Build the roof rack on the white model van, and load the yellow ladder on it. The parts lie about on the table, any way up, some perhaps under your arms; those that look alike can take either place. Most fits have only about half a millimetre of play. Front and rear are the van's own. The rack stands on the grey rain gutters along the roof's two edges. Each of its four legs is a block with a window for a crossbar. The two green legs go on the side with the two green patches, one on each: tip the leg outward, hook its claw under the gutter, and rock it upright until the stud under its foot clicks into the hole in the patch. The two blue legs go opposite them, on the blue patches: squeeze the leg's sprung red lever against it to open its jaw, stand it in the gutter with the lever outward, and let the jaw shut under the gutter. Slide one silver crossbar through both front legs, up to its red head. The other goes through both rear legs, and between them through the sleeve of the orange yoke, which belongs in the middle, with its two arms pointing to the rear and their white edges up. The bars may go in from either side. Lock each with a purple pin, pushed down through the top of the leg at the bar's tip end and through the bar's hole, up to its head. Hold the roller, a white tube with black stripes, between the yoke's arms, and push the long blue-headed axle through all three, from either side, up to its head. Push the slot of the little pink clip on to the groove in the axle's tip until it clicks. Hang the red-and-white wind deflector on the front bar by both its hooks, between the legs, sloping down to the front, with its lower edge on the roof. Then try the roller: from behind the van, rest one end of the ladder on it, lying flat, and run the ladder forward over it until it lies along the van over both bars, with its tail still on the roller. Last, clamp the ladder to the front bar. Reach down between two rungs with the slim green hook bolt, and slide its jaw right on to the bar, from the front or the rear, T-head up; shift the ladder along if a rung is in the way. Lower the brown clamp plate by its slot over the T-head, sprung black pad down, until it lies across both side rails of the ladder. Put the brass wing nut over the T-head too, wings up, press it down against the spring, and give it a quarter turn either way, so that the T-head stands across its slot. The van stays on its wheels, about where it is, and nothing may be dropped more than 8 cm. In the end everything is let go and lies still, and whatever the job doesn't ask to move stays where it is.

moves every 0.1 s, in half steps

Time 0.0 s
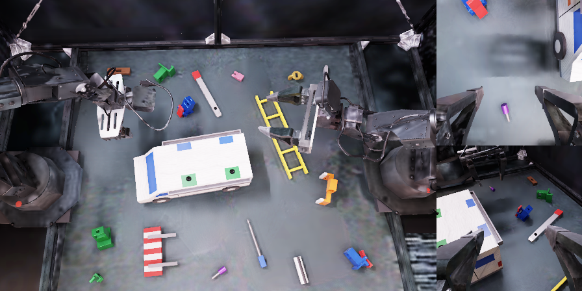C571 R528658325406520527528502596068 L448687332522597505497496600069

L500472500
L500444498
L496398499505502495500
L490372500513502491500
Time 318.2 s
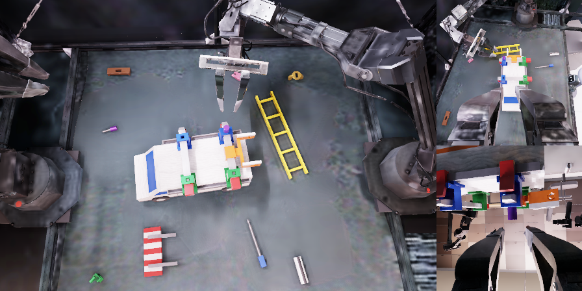C571 R509660326491550414599499489021 L448588303574566511484501599015

hold
R498500500500500500540 L498502510499498506515
R500500500500500500540 L494506517497498514515
R495490505502504500532 L489532526496496517509
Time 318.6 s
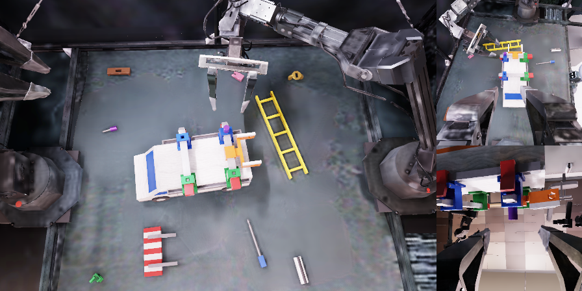C571 R509660327490550414599499488058 L448590304571570511483501599029

R489478510502508500513 L489556526496496517500
R484470515502510500505 L490574524496496517500
R488474514502508500500 L490558516497498514500
R482494522504516501500 L489558518497498514500
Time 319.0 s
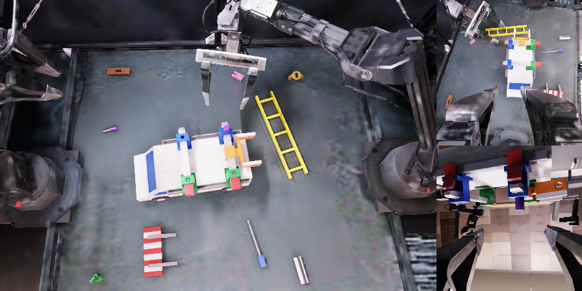C571 R506657328487551415599498484067 L446600309563577511481502598030

R473512533504522501500 L489568520496498516500
R465520543504528501500 L488580524496498517500
R475518535502522500500 L489560518495498511500
R473520535504522501500 L490560516495498511500
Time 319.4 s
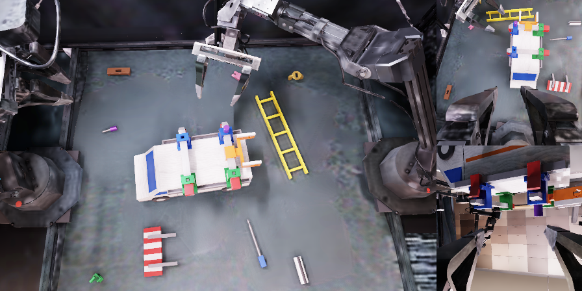C571 R501660332476553419596499471067 L444612313556582510479502598030

R469522536504526499500 L489568520497498514500
R465528541504530499500 L488578522496498517500
R475524533502522499500 L490560516497498514500
R477526534502522499500 L490560516497498514500
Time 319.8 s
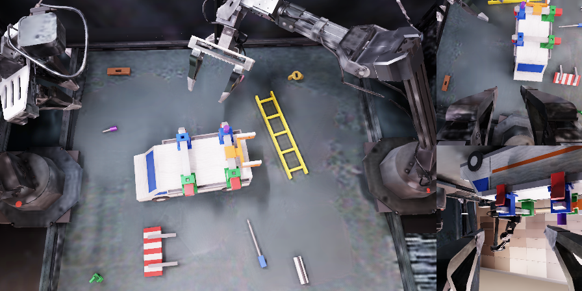C571 R495663338465555424591500458067 L442623316548587509477503597030

R472530536503526497500 L488568522496498516500
R467534541503530497500 L487580528496496517500
R477528534501522496500 L491562520497496514500
R479528534500522498500 L491562518497498514500
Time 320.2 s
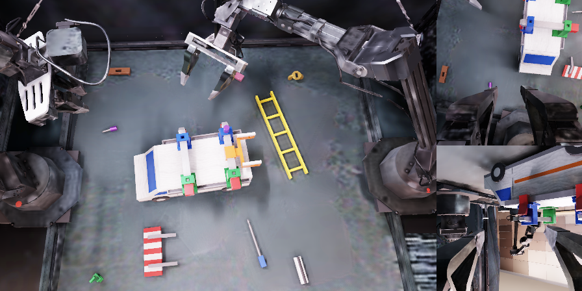C571 R490667343455557431584500446067 L441635319540591508475503597030

R474528537502526499500 L489570520496498516500
R469534544502530499500 L486580525496496517500
R479528534502524499500 L489560520497498514500
R480530532503522497500 L489560518497498514500
